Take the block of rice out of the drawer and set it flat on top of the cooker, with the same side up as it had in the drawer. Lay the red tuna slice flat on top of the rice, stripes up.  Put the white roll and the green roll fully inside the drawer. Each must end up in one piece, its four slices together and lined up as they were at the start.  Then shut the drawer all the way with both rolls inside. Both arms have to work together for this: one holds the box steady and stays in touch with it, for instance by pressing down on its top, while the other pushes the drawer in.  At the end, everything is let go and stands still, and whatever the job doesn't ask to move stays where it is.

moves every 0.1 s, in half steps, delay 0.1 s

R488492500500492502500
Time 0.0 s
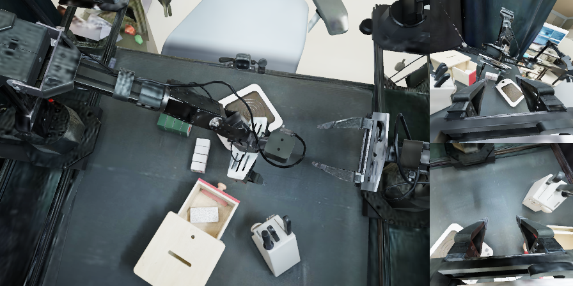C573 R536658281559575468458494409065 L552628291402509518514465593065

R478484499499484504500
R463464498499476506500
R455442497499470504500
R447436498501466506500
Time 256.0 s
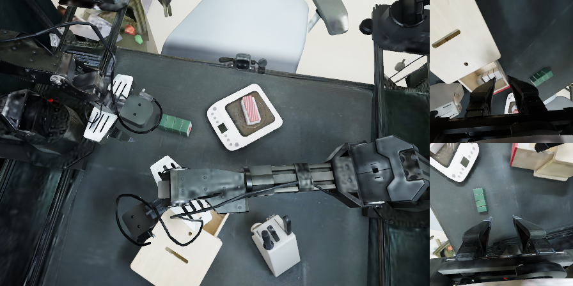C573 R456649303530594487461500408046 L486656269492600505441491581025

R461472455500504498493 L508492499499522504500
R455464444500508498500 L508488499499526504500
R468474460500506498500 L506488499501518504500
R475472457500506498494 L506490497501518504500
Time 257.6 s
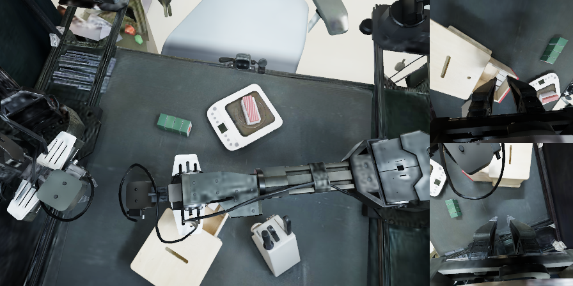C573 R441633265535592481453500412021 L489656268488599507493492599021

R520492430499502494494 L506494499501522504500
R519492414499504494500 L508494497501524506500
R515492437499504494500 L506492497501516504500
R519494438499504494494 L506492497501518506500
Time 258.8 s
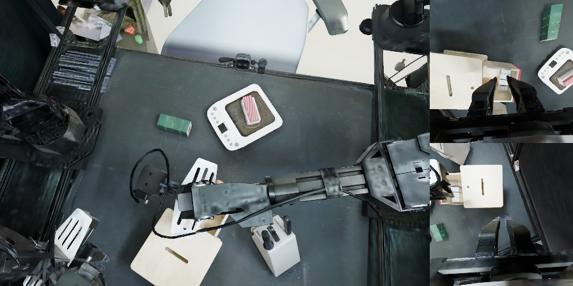C573 R452636232538590478449501414008 L490658267485598513534492594021

R570516479 L506506501507516505495
R584524479 L508510501507520507500
R563512486 L506504501507514505500
R557516487497500496492 L506510501507510503500
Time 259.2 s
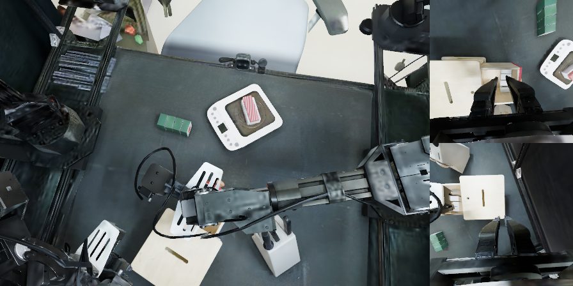C573 R462641228539590478449501414008 L491660267484597518545491589016

R555518488497500496492 L505516503507508503500
R553516490 L505518503507506503500
R542518494 L503522504
R529520494 L503526504504500499500
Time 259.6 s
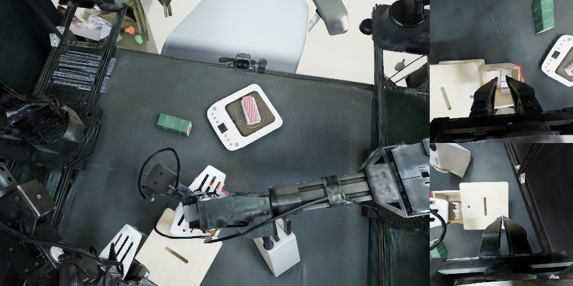C573 R469646227539590478449501414000 L491663267483596521550490586016

R521518495 L505528503
R516512500 L505526503
R513512504 L505528503503500495500
R509514509 L505530505505500495500
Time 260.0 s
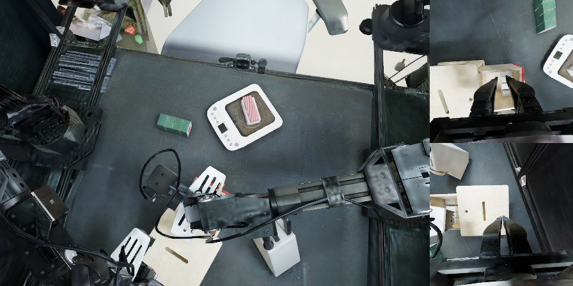C573 R471649225539589477449500414000 L491664267482596521550490586016

R507516509 L507532505505500495500
R507516509 L507532505503498495500
R507516507 L507534503503498495500
R507516507 L507534503503498495500
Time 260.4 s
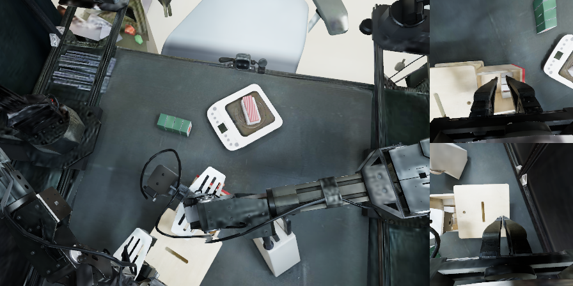C573 R471652225539589477448500415000 L491666268482596522551489585016

R507510507 L507530503503498495500
R505504507 L507526503503498495500
R505500509 L507522503503500495500
R505498507 L507522503503500495500
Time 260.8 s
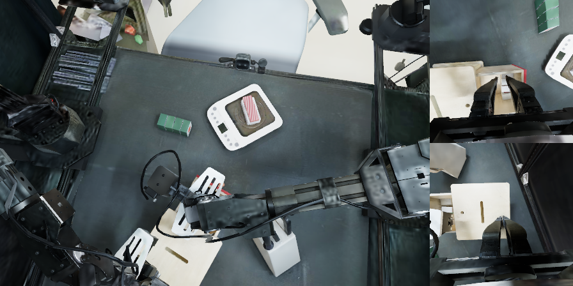C573 R471654225539589477448501415000 L491668268482596522551489586016

R507496507 L509520503503498495500
R507496507 L509522503503498493500
R507498507 L505516503
R503496504 L504510501
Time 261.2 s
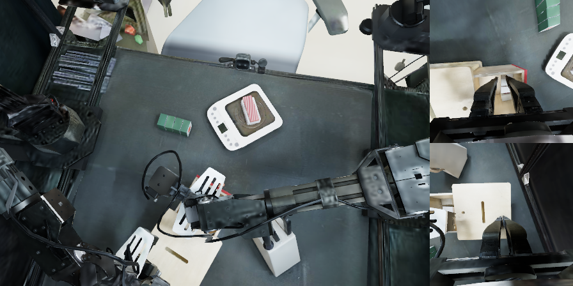C573 R472654226540589477449501414000 L491670268484596523551488585016

hold
hold
hold
hold
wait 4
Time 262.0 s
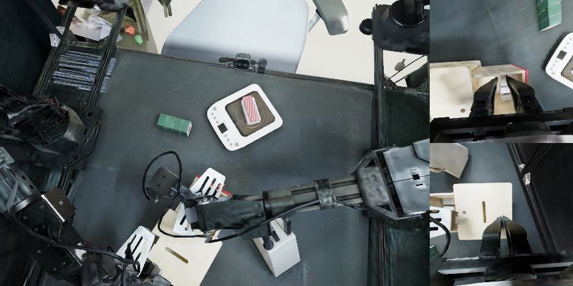C573 R472654226540589477449501414000 L492670268485596524550487586016

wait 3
R500506500
R500512500
R500514498 L498504500
R502518500 L497510505
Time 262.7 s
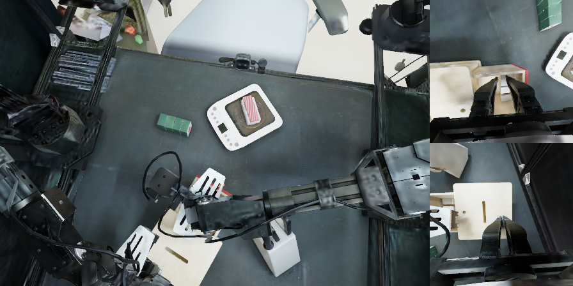C573 R472654226540589477449501414000 L492670268485596524550487586016

R502522498 L494512503
R500524498 L494510503
R500522500 L494508503
R500518500 L494506503
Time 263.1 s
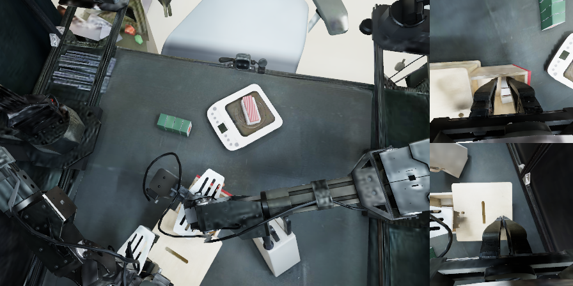C573 R472655226541588476449501414000 L492672268485596524550487586016

R500516500 L496508503
R500516500 L497508505
R500516500 L499506504
R500512500 L499506504
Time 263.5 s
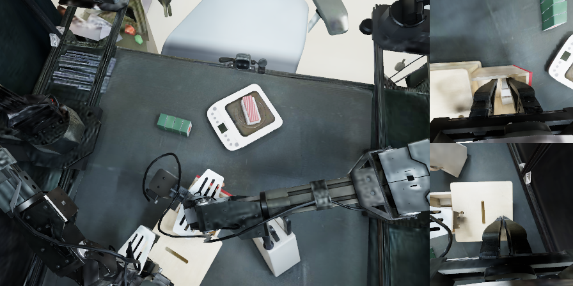C573 R472656226540588477449501414000 L491673268485596524549487586016

R500508500 L501508504
R500508500 L499506504
R498508500 L501506504
R500508500 L501506504
R500508502 L499506504
R500508502 L499506504
R498508500 L501506506
R500508500 L501506504
R498508500 L501506504
R498508500 L501506504
R498508500 L501506504
R500508502 L501506504
R500508502 L501506506
R498508500 L501506504
R500506500 L501506504
R500508502 L499506504
R498508500 L501506504
R500508502 L501506504
R500508500 L501506504
R498508500 L503506504
R498508500 L504506501
R500506500 L506504501
R500508502 L508504501
R500508500 L510504500
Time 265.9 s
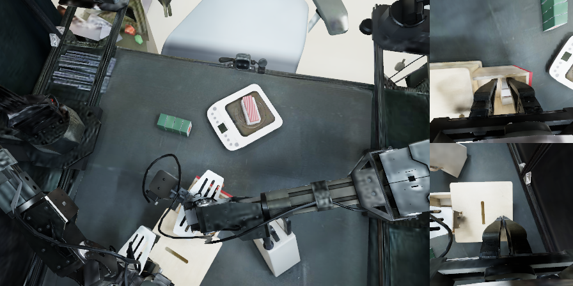C573 R472657226541588477449501414000 L491673268484596524549487586016

R500506500 L510504498
R498508500 L512504496
R498508500 L513506494
R498508500 L515504494
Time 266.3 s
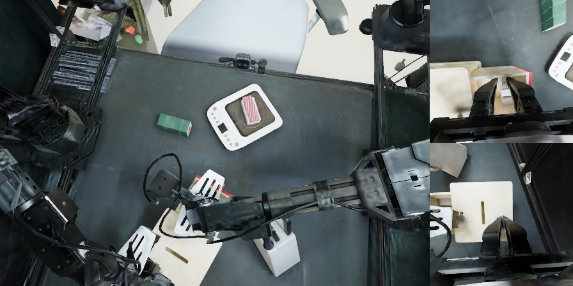C573 R472657226541588477449501414000 L491673268483595524549487586016

R500506500 L515504494
R500508502 L515506494
R500508502 L514506496
R500508502 L513506494
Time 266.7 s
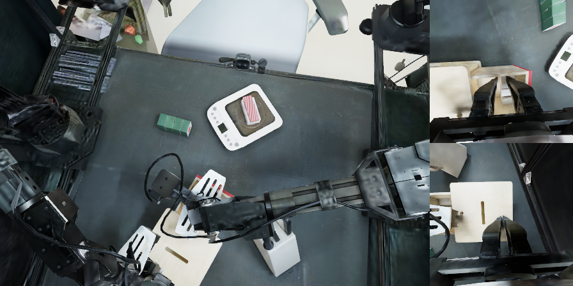C573 R472657226541588477449501414000 L492673268482595524549487586016

R500508502 L514506496
R498508500 L514506496
R498508500 L513506494
R500506500 L514506496
R498508500 L511506494
R500508502 L513506494
R498508500 L513506494
R500508502 L514506496
R500508500 L513506494
R498508500 L513506494
R498508500 L515506494
R500506500 L517506491
R500508502 L517506491
R500508502 L519508489
R498508500 L519506491
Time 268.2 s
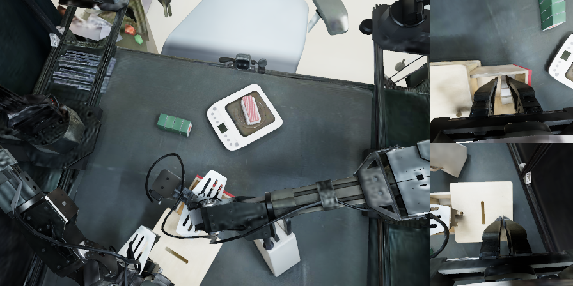C573 R472657226541588477449501414000 L492673268482595524549488586016

R500506500 L521506489
R500508502 L517506489
R498508500 L515506490
R498508500 L513506490
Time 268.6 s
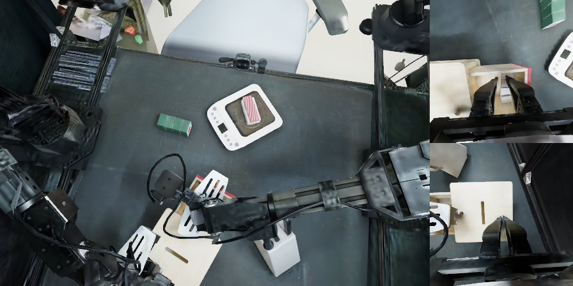C573 R472657226541588477449501414000 L493673268482595524550487586016

R500508502 L513506490
R500506500 L513506490
R500508502 L513506490
R500508502 L513506490
R498506500 L513504490
R500506500 L513504490
R500508502 L513506490
R500506500 L513506490
R500508502 L513506490
R500508502 L513506490
R498508500 L513506490
R498508500 L513508490
R498508500 L515510490
R498508500 L515508490
R500506500 L517508489
R500508502 L518510487
R500508500 L518508487
